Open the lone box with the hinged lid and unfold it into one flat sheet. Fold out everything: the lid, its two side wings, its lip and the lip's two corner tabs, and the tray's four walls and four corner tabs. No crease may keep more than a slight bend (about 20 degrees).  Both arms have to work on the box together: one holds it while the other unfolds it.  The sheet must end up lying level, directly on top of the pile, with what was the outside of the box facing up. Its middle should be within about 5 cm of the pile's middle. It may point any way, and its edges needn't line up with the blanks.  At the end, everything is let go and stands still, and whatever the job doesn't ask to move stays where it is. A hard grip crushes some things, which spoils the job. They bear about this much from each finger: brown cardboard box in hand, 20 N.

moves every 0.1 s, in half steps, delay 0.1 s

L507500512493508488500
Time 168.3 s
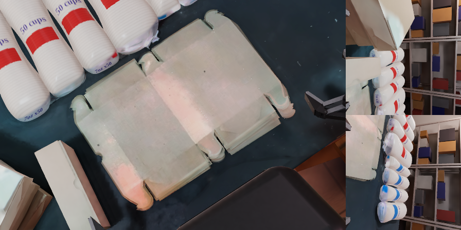C578 R572726319430530565568499573107e631683204 L451723246460527588591497542106e511679125

L512500522488514478500
L510486528488518478500e414516482
L510486528488520475500e398524488
L514488530485522479500
L508486532487520480500
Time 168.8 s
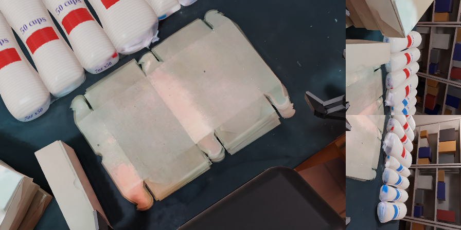C578 R572726319430530565568499573107e631683204 L455725250480545587593480531106e497683124

L503484533490518479500
L495482530491514485500e416556541
L492484523495510492500e427534529
L490492508481502500500
L494496498466494501500
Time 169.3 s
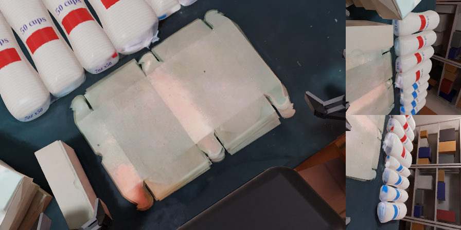C578 R572726319430530565568499573107e631683204 L459725254501560580591466525106e476696134

L487478506467494507500
L483480508467494507500e341494561
L490488501458496506500e314448548
L495498492452498504500e310420553
L497500491452498504500e332406565
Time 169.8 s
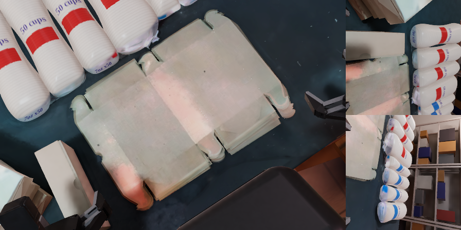C578 R572726319430530565568499573107e631683204 L458721254495580560589476539106e452699148

L494498494458498506500
L495494497461496505500
L496490499462494504500e397394588
L491490503480498506500e433418555
L483492504493500507500e471456522
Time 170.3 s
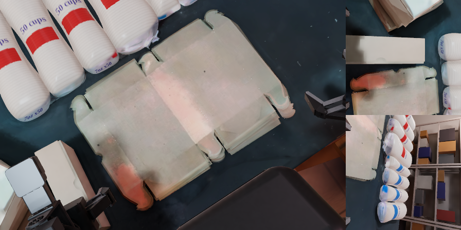C578 R572726319430530565568499573107e631683204 L459722252494596528588492548106e423680164

L491494503
hold
hold
hold
hold
L493526507488500497484
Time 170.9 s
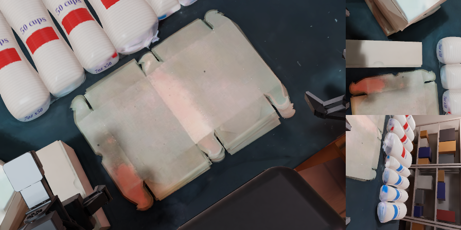C578 R572726319430530565568499573107e631683204 L458721252492596526588494548106e420675168

L485550516474500493484
L479558525469500492487e476484577
L476548530474502495500
L483528522485502497500
L492526516494500498483
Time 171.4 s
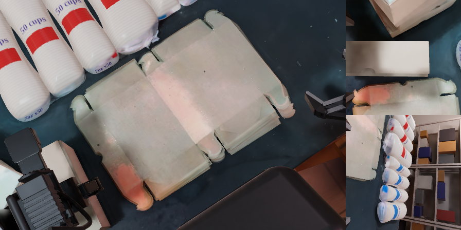C578 R572726319430530565568499573107e631683204 L455732255498600505588499548090e417673179

L496530509496500499483e494490520
L501532506497500498487e492486519
L497516505
L495514504497500501500
L498516503
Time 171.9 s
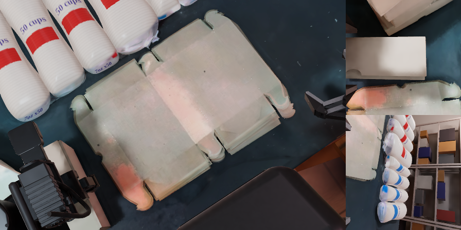C578 R572726319430530565568499573107e631683204 L454739257499600502588500548074e416672184

L499516504e494488513
L501516503499500497500e492482512
L495512504
L494512506497500501500
L499512504
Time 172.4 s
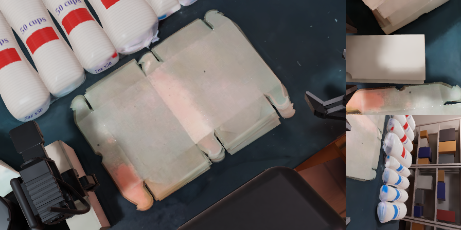C578 R572726319430530565568499573107e631683204 L453742257500600500588500548074e415671186

L501508503
Le496490502
Le496488502
hold
hold
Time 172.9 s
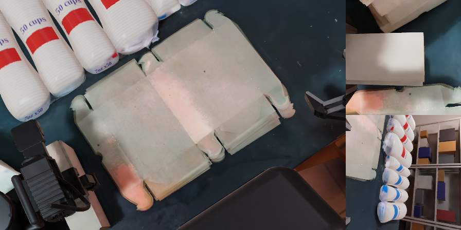C578 R572726319430530565568499573107e631683204 L453744257500600499588500547074e415670187

hold
hold
L502498501501500498495
L502500501500500500495
L500500500500500500492
L502500501500500500492
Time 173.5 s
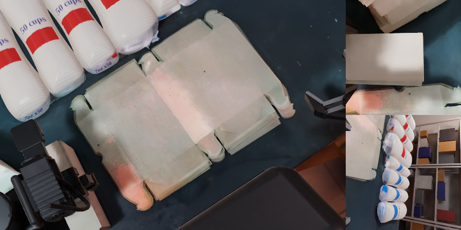C578 R572726319430530565568499573107e631683204 L453744258500600499588500548069e415670187

L500500500500500500492
L500500500500500500492
L501500498500500500492
L501500498500500500492
L500500500500500500492
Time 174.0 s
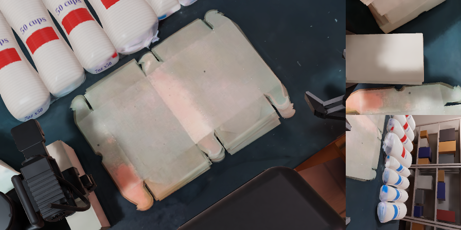C578 R572726319430530565568499573107e631683204 L453744258500600500588500547056e415670187

L498500499500500500492
L498500499500500500492
L500500500500500500495
L500500500500500500495
L500500500500500500506
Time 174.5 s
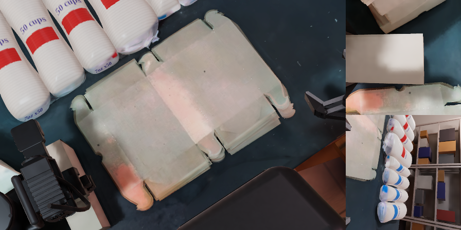C578 R572726319430530565568499573107e631683204 L453744258501600500588500547053e415670187

hold
hold
hold
R480492509486492500473 L502484501
R460484517471486498473 L502468501
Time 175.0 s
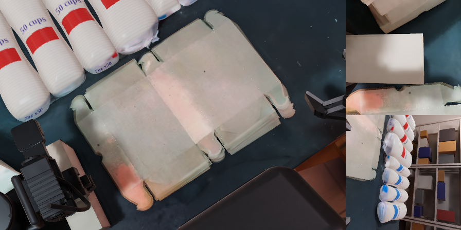C578 R571726319430531564567502574104e633683206 L454743257501600499588500547053e415670188

R447468523469480496478e572498602 L503458507
R447468523471480498494e566506619 L502458508
R455476521474482495500 L524472525e495484530
R464476522481486497500 L545488544502498501500e499494557
R467476521482486498500 L560494551
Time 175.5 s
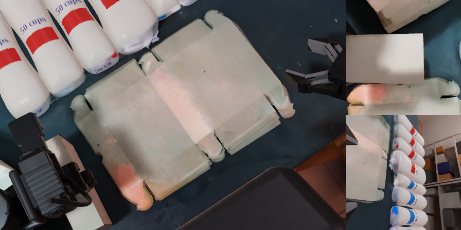C578 R560722322423548541557524579080e645685228 L456736260500600499587500549053e414668190

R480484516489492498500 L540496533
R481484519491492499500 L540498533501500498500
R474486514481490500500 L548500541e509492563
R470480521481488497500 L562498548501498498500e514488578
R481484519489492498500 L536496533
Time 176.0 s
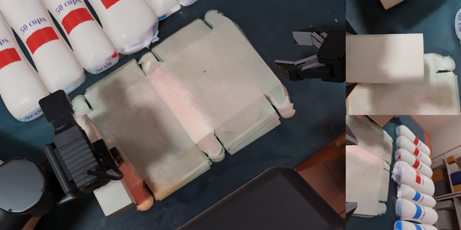C578 R554719325420555525550536579080e647687247 L469736270501600499587499550053e416669205

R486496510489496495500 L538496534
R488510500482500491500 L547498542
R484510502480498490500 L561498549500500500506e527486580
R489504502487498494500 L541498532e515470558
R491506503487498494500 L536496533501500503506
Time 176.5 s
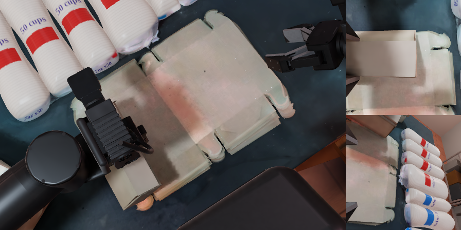C578 R550720326423562515550544574080e646686263 L480736279501600499586499551048e421668220

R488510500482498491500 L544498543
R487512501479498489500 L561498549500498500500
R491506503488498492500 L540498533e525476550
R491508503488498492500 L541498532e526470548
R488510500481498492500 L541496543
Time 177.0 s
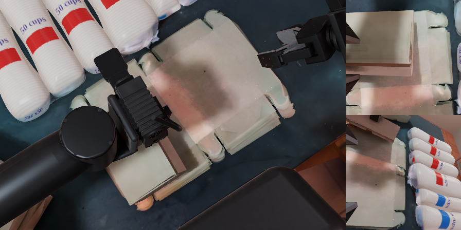C578 R548722326427569505553551568080e646681275 L491735288501600499585500552045e428665233

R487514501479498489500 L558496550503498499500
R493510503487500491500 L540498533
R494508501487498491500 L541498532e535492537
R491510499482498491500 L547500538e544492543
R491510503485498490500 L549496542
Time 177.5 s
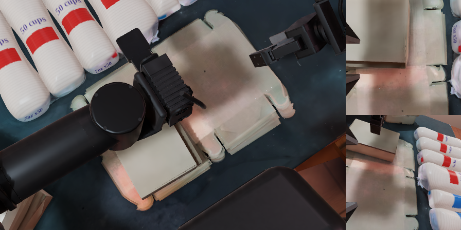C578 R545724325432573492556558559080e645671287 L501735297501600500585500553045e436663243

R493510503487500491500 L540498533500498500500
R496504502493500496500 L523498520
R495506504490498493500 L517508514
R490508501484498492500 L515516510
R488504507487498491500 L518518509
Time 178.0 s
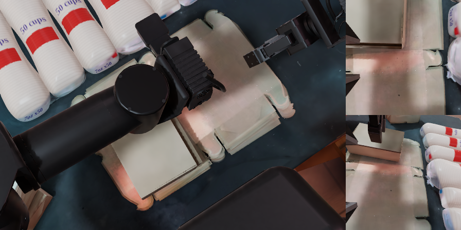C578 R544727324438576482559561553080e641663296 L508736303500600500584500554045e444663249

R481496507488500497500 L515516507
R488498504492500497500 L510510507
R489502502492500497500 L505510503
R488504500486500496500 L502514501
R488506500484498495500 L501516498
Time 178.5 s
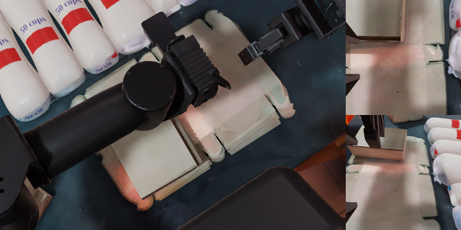C578 R541728324442577474563563546080e634670300 L510739305500600500584500554045e446665251

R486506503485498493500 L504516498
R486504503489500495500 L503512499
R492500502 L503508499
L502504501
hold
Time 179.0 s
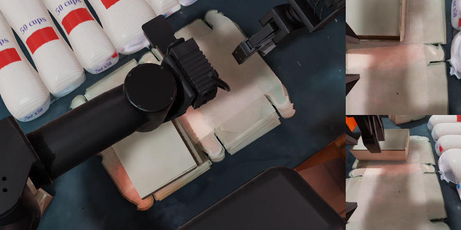C578 R539729324445577467565564541080e628674304 L510741305500600500584500554045e446666250

hold
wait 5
R477508480497500505524 L479504481501500498505
R456516462493500510524 L455506463
R449520450493500510518 L445508457501500498500
R451520451493500510505 L446508458502502497500
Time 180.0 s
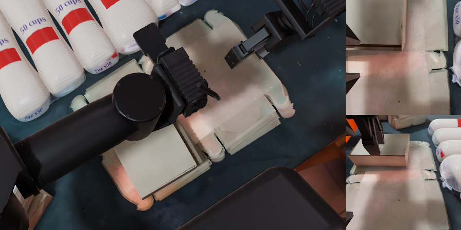C578 R534730320442574465562568539101e627677303 L505742301501600501584498554041e441666246

R447520449492500512500 L443508456
R449520450492502512500 L442506457499500497500
R449518450493502510500 L445504460502500497500
R449518450493500510500 L444506458502500497500
R451518451492500512500 L445506457502500497500
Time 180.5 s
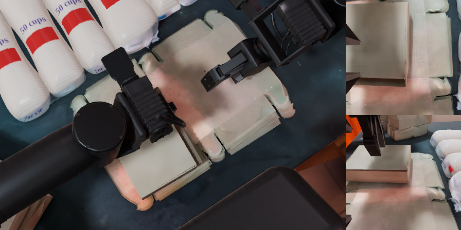C578 R521735309435566462556575535104e625685299 L492744290505600502585495552041e429665234

R449520450491500511500 L444506458
R449518450491502511500 L445506457502500497500
R451516454493502510500 L450504460
R472512470496500507500 L466502475
R476508475497500505500 L474500481501502498500
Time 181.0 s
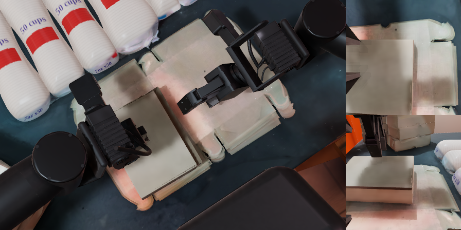C578 R510739298429558459550582530104e620694295 L480746281507600504585492552041e420663220

R476510478497500505500 L474500481
R476508475496500507500 L471502481
R480508480 L479500484
R484506485 L484500487501500498500
R487506487498500503500 L487500491
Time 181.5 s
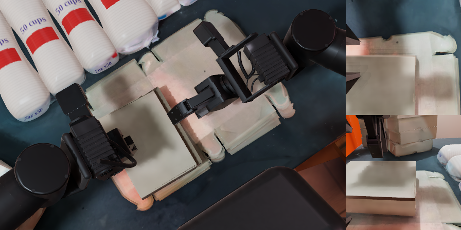C578 R504741294427554458546584528104e617699292 L475747276508600504586491551041e417662214

R489504488 L488498492
R490506489 L489498491
R489504491499500502500 L489498491
R489504488 L488500492501500498500
R491504492 L493498496
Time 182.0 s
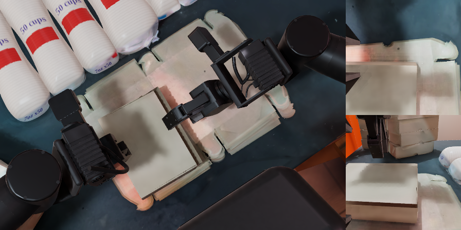C578 R502742291426552457545585527104e616700291 L472747274509599504585490551041e416662211

R496504495 L496498499
hold
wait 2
L499508502
L498516499
L499522497
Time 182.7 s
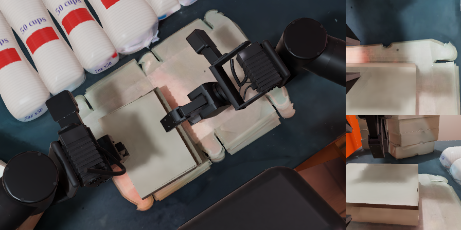C578 R501742291426552457545585527104e615701291 L471748274509599505585489551041e416662210

L499514497
L501512498
L500514500
L499518497
L499518497
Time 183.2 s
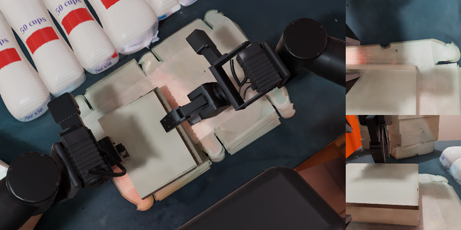C578 R501742290426552457545585527104e615701291 L471752274509599505585489551041e416663211

L501512498
L500506500
L498506499
L498504499
L498504499
L498504499
L498504499
L497504498
L497504498
L497504498
L497504498
L497504498
L497504498
L497504498
L493504496
L488502492
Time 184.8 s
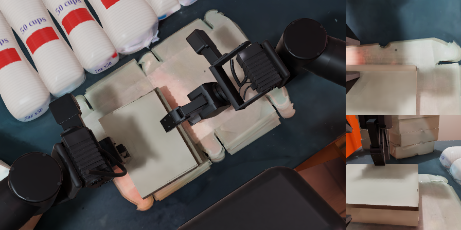C578 R501742291426552457545585527104e615701291 L471753274510599505586489550041e416664211

L482504491
L480504490
L482504488
L482504488
L483506489
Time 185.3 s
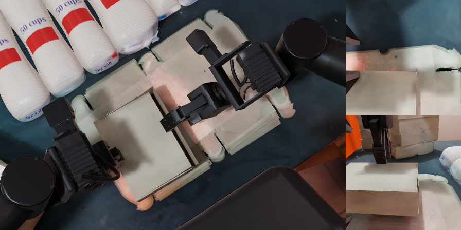C578 R501742291426552457545585527104e615701291 L467754272510599505585489551041e415663208

L485506490
L487506491
L487506491
L485508490
L487508491
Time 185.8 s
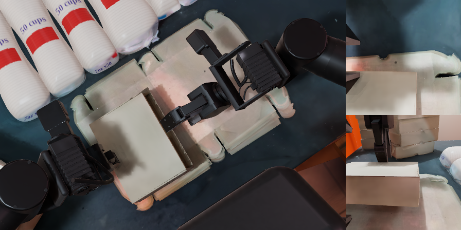C578 R501742291426552457545585527104e615701291 L466754271510599505586489551041e415663206

L491508492
L494506494
L496506495
L496506495
L496506495
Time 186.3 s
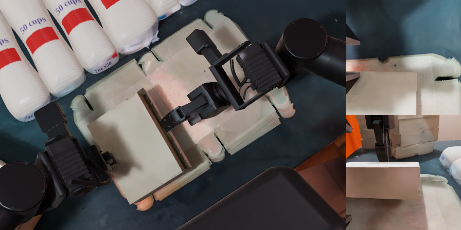C578 R501742291426552457545585527104e615701291 L464754271510599505585489551041e415663205

L496506495
L496506495
L496506495
L496506495
L496506495
L498506496
L498506496
L496506495
R485514493 L496506495
R472526489 L498506496
R477518488 L498504496
R479510491 L498504496
R479512491 L498506496
R480512487 L498506496
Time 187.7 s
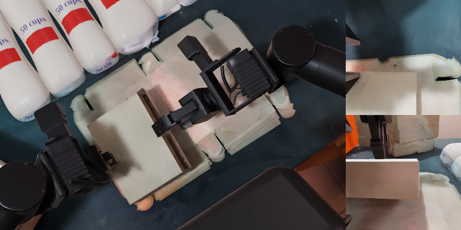C578 R496747288426552458545585527104e611704290 L464754271510599505586489551041e415663205

R483510489 L498504496
R485506493 L498504496
R487504494 L498506496
R489506495 L498506496
R490506493 L498504496
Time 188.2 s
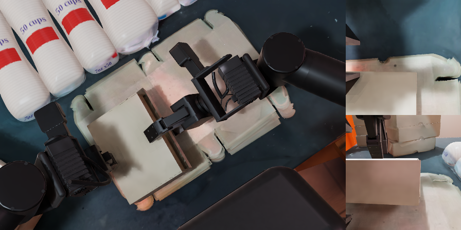C578 R493749286426552457545585527104e608706288 L464754271510599505586489551041e415663205

R490506493 L498504496
R492504497 L498506496
R496500499 L498506496
L498504496
L498504496
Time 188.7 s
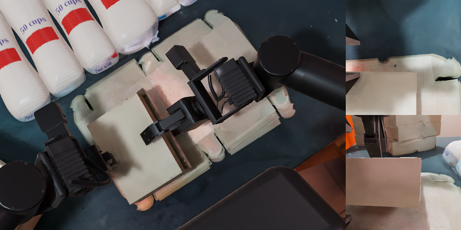C578 R491750285426552457545585527104e606707288 L464754271510599505586489551041e415663205

L498506496
L498506496
L498504496
L498504496
L498504496
L498504496
L498504496
L498504496
L498504496
L498504496
R502496501499500502495 L498504496
R503490502499500502495 L498504496
R505488503500500500494 L498504496
R508490503501502498494 L498506496
R507490504500502500494 L498504496
R508492503500500500494 L498504496
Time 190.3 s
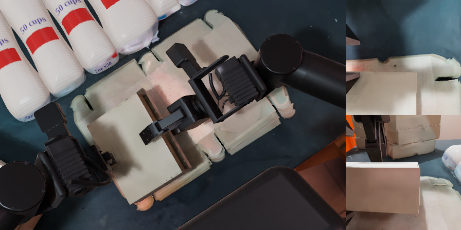C578 R491747286425551458544586526096e607707288 L464754271510599505586489551041e415663205

R505496503500500500494 L498504496
R503500502500500500494 L498504496
R503500502500500500494 L498506496
R503502502498500499494 L498506496
R503502502499500497494 L498504496
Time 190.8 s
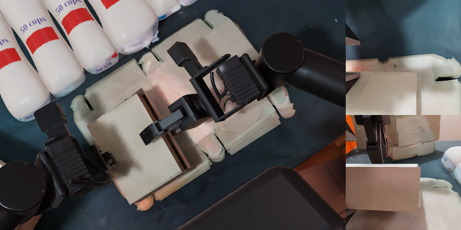C578 R492746286425551457544586526087e608706288 L464754271510599505585489551041e415663205

R503502502501500498494 L499504494
R502500501500500500494 L499504494
R500500500500500500494 L499504494
R500500500500500500494 L501504496
R500500500500500500494 L501504496
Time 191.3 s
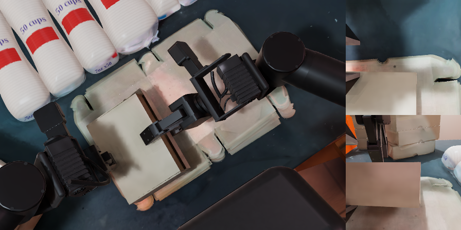C578 R492746286426552457544586526079e608706288 L464754271510599505585489551041e415663205

R500500500500500500494 L501504496
R500500500500500500494 L501504496
R501500498500500500494 L501504496
R501500498500500500494 L502504497
R501500498500500500494 L502504497
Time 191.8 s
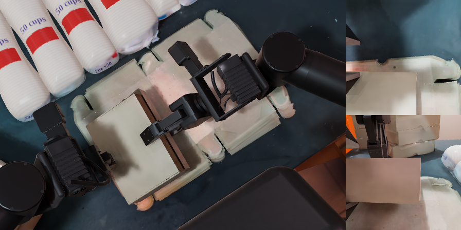C578 R492746286426552457545586526071e608706288 L464754270509599505585489551041e415663205

R500500500500500500494 L502504497
R500500500500500500494 L503504495
R500500500500500500494 L503504495
R500500500500500500494 L505504496
R500500500500500500494 L505504496
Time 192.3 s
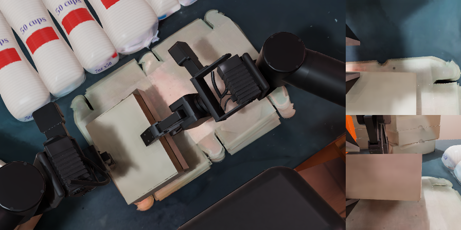C578 R492746286426552457545586526063e608706288 L463755270509599505585490551040e415663205

R500500500500500500494 L505504496
R500500500500500500494 L505504496
R500500500500500500494 L505502496
R500500500500500500494 L505502496
R500500500500500500494 L505502496
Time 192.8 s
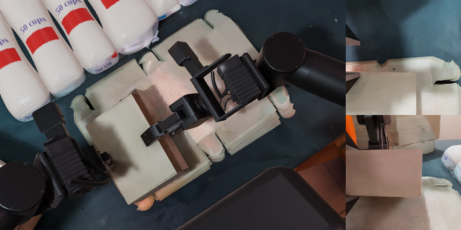C578 R492746286426552457545586526054e608706288 L463755270509599505585490551040e415663205

R500500500500500500494 L505502496
R500500500500500500494 L505502496
R500500500500500500495 L505502496
R500500500500500500507 L500474493
L494444491
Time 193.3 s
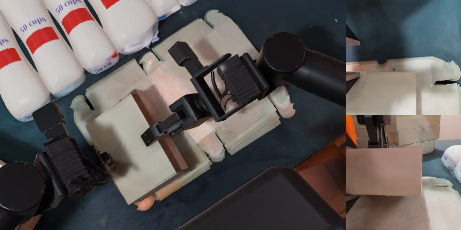C578 R492746286426552457545586526052e608706289 L464754270509599505585490551040e414662205

L488428497
R499480502508500488500 L496434514506498499540
R498462503514500475500 L510444521507498497540
R509458515519498471500 L515448524506498494529
R523470527521496471500 L515448524506498494510
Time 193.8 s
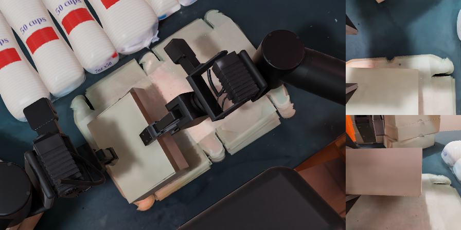C578 R493742287433563461555578531052e607705291 L464741270512599505585487552074e413657202

R529476536522498469500 L515448524505496496500e500500500
R528474535521498468500 L517450525505496496500e500502500
R529474533520498470500 L526468529510498488500
R528474535520498470500 L531482532514500483500
R525484531520498470500 L533490531512500482500
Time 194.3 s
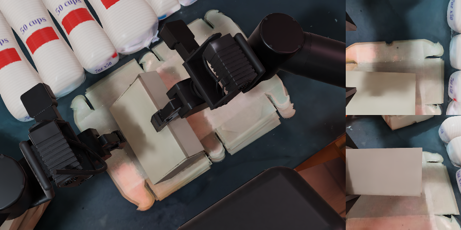C578 R502736295458587474575549544052e604698300 L471731277521597512582476552080e413657203

R520492528520498473500e482458546 L530492534512500482500
R516498523519498474500e482454546 L532492535512500482500
R524500530521496471500 L532492535512500482500
R521498526519496471500 L533492533513500480500e505526503
R516496523517498473500 L530492531512500482500e506528502
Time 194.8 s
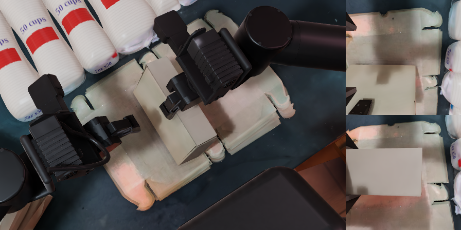C578 R507736301480597488583524551052e600691308 L479730285536591522577458549080e414659204

R511496517513498484500e485436545 L519496519508500488500
R513496520513498484500 L517496518507500490500
R516498520512500482500 L517494521508500488500
R510498518513500484500 L517494521507500490500
R507498514509498489500 L510494514504498493500
